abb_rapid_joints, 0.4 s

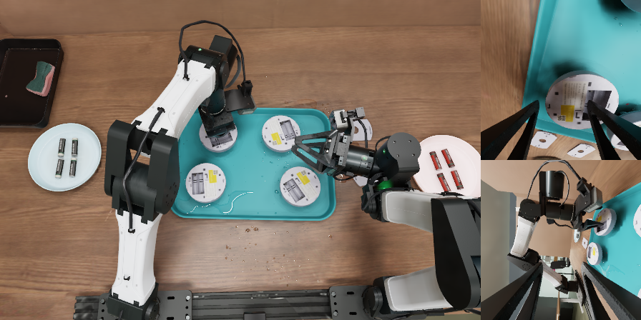R joints 1 97 25 70 -72 82, 307 -82 186, 28 96 -1, 10 -4 -99, 55. L joints -20 135 113 -68 -1 52, 428 94 51, 0 0 -100, -95 -31 -1, 68. Camera 63 35 809, 33 0 -94, -3 -100 -1
T_ROB_R: MoveAbsJ [1.5,97.2,24.8,70.4,-72.4,81.6], vmax, fine, tool0;
T_ROB_R: g_MoveTo 55.2;
T_ROB_L: MoveAbsJ [-20.4,134.6,112.6,-67.8,-0.7,51.7], vmax, fine, tool0;
T_ROB_L: g_MoveTo 67.7;

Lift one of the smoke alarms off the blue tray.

T_ROB_L: MoveAbsJ [-20.4,134.5,110.9,-66.8,-0.4,51.6], vmax, fine, tool0;
T_ROB_L: g_MoveTo 67.4;
